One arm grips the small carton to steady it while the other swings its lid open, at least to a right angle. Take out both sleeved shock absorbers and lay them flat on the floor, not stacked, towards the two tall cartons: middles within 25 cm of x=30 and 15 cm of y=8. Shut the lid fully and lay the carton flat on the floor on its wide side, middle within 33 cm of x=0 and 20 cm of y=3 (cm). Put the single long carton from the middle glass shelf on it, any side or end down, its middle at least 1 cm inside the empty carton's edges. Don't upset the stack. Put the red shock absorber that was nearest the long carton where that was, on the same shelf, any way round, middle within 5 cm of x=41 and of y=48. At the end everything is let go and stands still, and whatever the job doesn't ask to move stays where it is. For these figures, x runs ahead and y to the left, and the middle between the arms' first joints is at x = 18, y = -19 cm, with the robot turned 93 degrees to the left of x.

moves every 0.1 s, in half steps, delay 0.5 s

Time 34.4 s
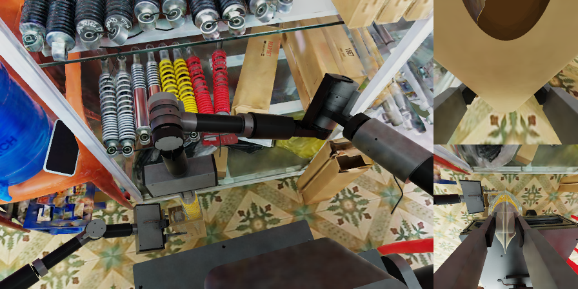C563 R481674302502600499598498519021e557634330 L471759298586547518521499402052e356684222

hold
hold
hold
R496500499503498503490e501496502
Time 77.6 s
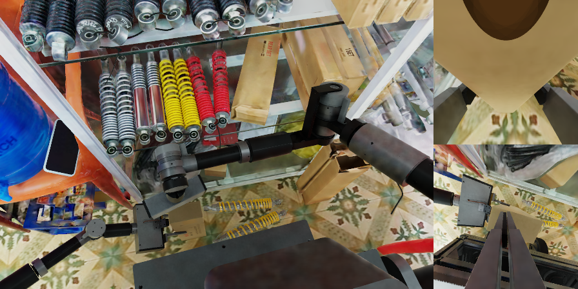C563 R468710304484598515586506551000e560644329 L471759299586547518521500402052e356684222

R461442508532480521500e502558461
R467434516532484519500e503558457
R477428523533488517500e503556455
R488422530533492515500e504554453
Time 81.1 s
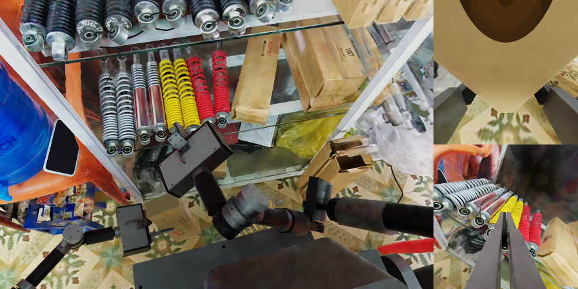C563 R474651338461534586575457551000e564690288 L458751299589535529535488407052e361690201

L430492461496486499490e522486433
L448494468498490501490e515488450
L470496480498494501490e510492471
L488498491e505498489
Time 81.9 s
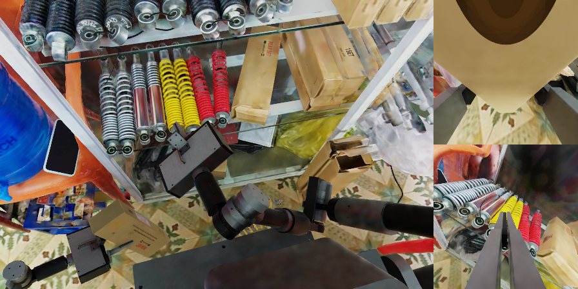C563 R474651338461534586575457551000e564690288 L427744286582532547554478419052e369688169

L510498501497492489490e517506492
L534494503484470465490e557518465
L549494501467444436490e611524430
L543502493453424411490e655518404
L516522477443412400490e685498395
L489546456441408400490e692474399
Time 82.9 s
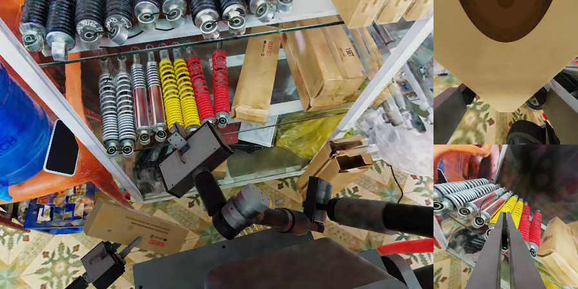C563 R474651338461534586575457551000e564690288 L434743286563508577558428461052e395691152

L499502496
hold
hold
hold
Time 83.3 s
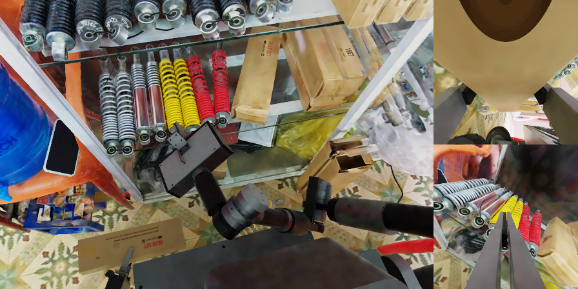C563 R474651338461534586575457551000e564690288 L429755274518515597510401514052e427684137

L507516514498504493490e479514511
L521554547488510482490e428542539
L530594574477516475490e376562571
L525616577469518477490e349564597
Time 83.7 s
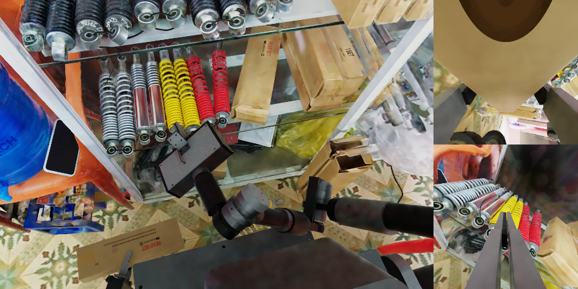C563 R474651338461534586575457551000e564690288 L428756272514517598506402517052e430683136

L503612559467516485490e357544597
L491574533477510494490e403522570
L492528514492504500490e459508531
L499504502
hold
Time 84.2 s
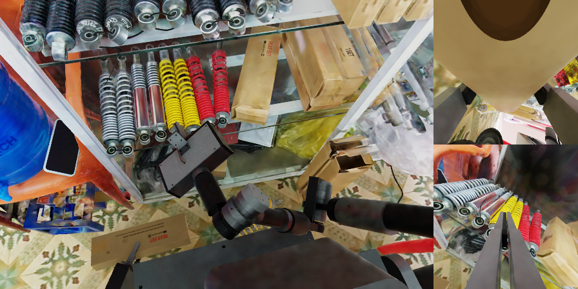C563 R474651338461534586575457551000e564690288 L432771282523527593493405529052e415691145

hold
hold
hold
L499510502e505504505
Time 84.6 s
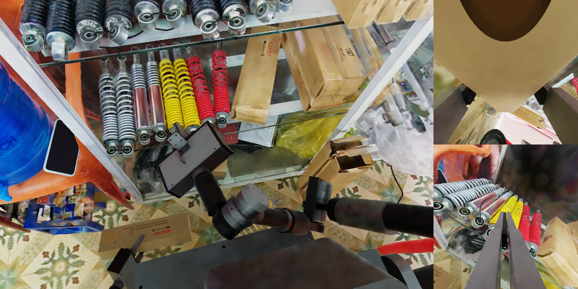C563 R474651338461534586575457551000e564690288 L431784288530539587491410543052e397696157

L499528502e520512511
L500530500e526514513
L499514502e515506506
hold
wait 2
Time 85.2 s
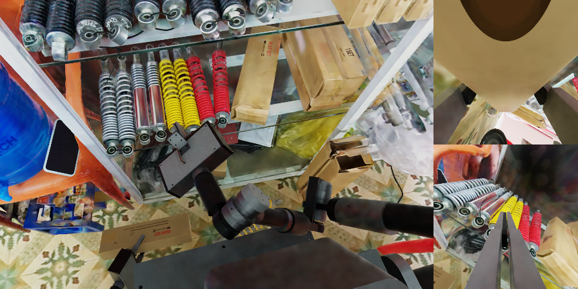C563 R474651338461534586575457551000e564690288 L431786288530539587491410543052e398696157

hold
L500500500500500500531
L500500500500500500531
L500500500500500500514
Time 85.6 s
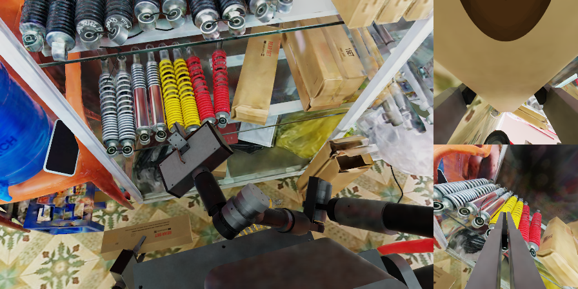C563 R474651338461534586575457551000e564690288 L432789288530539587491410543052e401698159

hold
hold
hold
L499500487
L496502476
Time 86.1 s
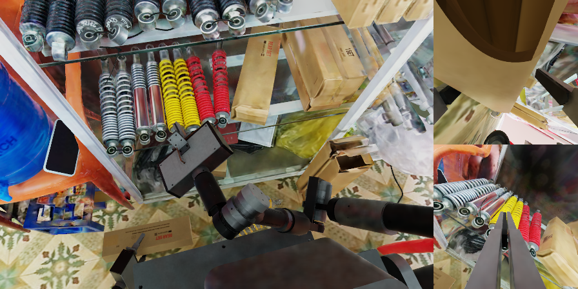C563 R474651338461534586575457551000e564690288 L432789288530539587491410543082e401698159

L493502471
L494502469
L497502479
L497500481
L496500476
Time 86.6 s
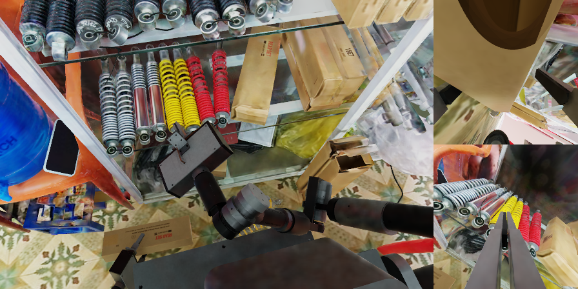C563 R474651338461534586575457551000e564690288 L431788287530538587491410543082e401697158

L495502472
L495502472
L497502481
L498490485
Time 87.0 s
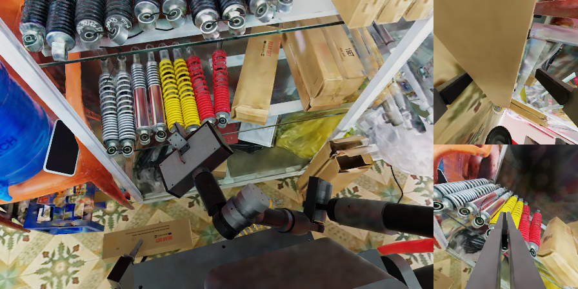C563 R474651338461534586575457551000e564690288 L430789282530539587491410543082e402695155

L498480485
L498476483
L496478482
L496478482
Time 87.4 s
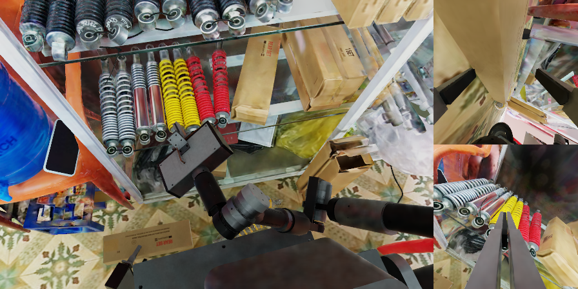C563 R474651338461534586575457551000e564690288 L429789276530539587491410543082e402694151

L496478482
L498476483
L498480485
L499478489
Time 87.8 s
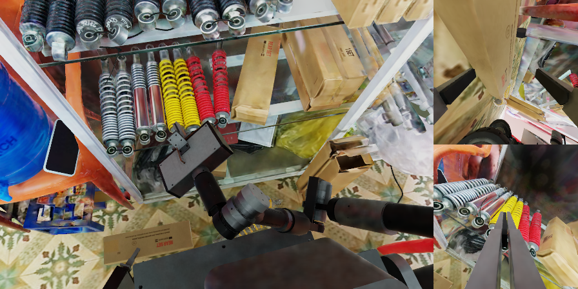C563 R474651338461534586575457551000e564690288 L430784274530538587491410542082e402691147

L498476493
L500474494
L500472492
L500472492
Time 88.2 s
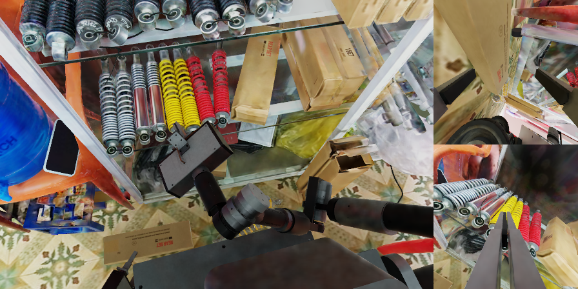C563 R474651338461534586575457551000e564690288 L429780271530538587491410542082e400687144

L500474494
L500474494
L498472491
L500484494
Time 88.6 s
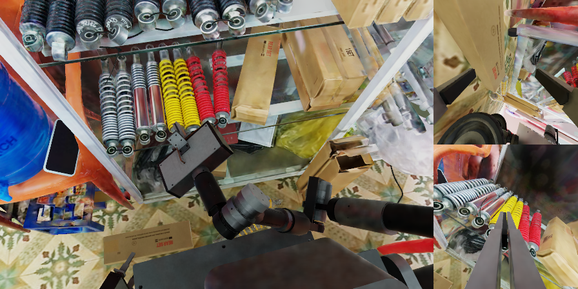C563 R474651338461534586575457551000e564690288 L428774269530538587491410542082e398684140

L501496498
hold
hold
hold
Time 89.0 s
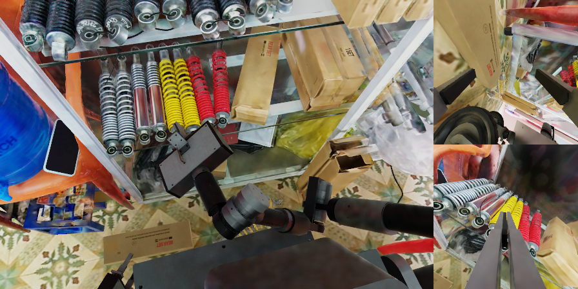C563 R474651338461534586575457551000e564690288 L428768268530538587491410542082e396680137

R510500532501510504500e502502499
R539504605502530517500e511508499
R579514680504548526500e519514497
R616528712506556526500e523516498
R625534688507550520500e521514499
R592528621505534512500e515508500
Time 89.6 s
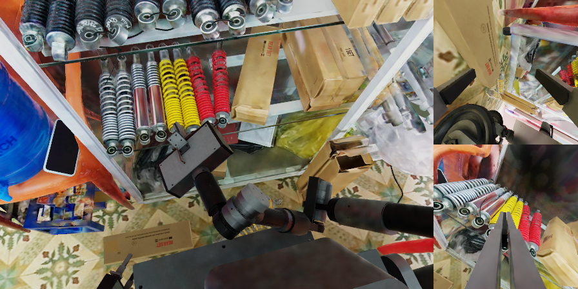C563 R475650339462533586576457550000e564690288 L428767267530538587491410542082e395679136

R539516547501514502500e504502499
R506504508
hold
hold
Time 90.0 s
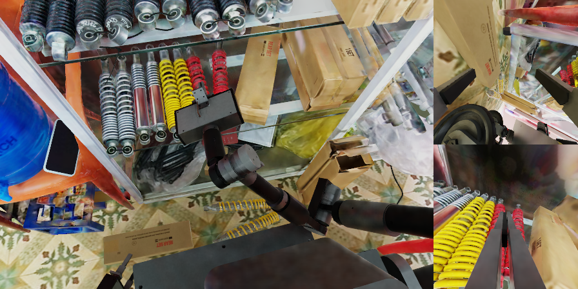C563 R492653375488524596594472519000e567692288 L428767267530538587491410542082e395679136

hold
R508500519499504502500e496496507
R526500565497514505500e485480527
R555500620492528508500e470460550
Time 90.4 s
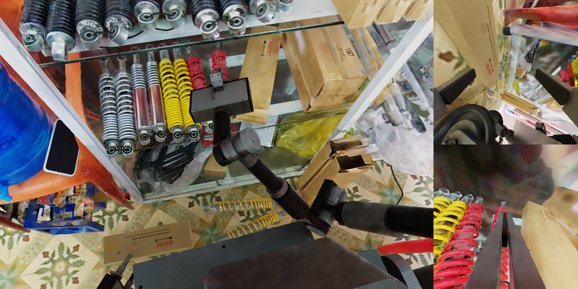C563 R501656386498523597596474508000e568693288 L428767267530538587491410542082e395679136

R581496658488538513500e461440570
R599496668486542521500e456424580
R603500659483542525500e458414580
R595506636480538528500e460410572
R576508605482530528500e466416559
R552508571486522523500e476432543
